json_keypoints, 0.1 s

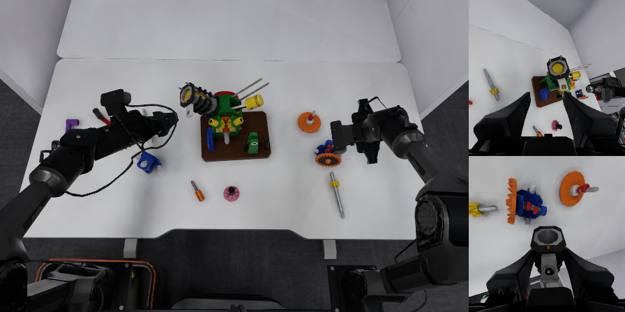R 383 -348 101, 35 -16 -92, 93 14 33, 54. L 360 166 208, 63 -52 -58, -17 -82 55, 60. Camera -1 3 849, 39 -1 -92, 1 -100 2
{"right": {"points": [341.0, -328.8, 211.7, 348.5, -353.1, 88.7, 417.5, -342.9, 113.1]}, "left": {"points": [284.6, 228.0, 277.4, 353.4, 133.0, 229.7, 366.8, 198.9, 185.7]}}

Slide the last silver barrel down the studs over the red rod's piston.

{"right": {"points": [340.2, -308.2, 225.4, 379.3, -316.2, 111.0, 408.6, -318.2, 125.9]}, "left": {"points": [306.0, 210.3, 290.2, 389.6, 127.2, 247.4, 390.3, 183.1, 201.5]}}
